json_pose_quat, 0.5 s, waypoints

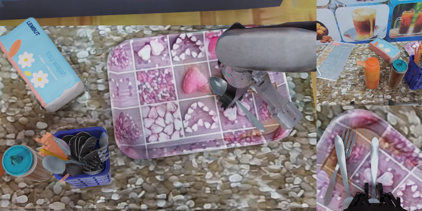R 367 -209 22, -12 -6 -99, -41 91 -1, 19. L 259 442 258, 76 -28 -58, -36 -93 -2, 69. Camera 178 53 959, 25 -9 -97, -35 -94 0
{"right": {"position": [0.367, -0.209, 0.022], "rotation": [0.067, 0.206, -0.976, 0.019], "gripper": 0.019}, "left": {"position": [0.259, 0.442, 0.258], "rotation": [0.075, 0.872, -0.170, 0.453], "gripper": 0.069}}

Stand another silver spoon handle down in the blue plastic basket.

{"right": {"position": [0.367, -0.208, 0.020], "rotation": [0.070, 0.206, -0.976, 0.016], "gripper": 0.000}}
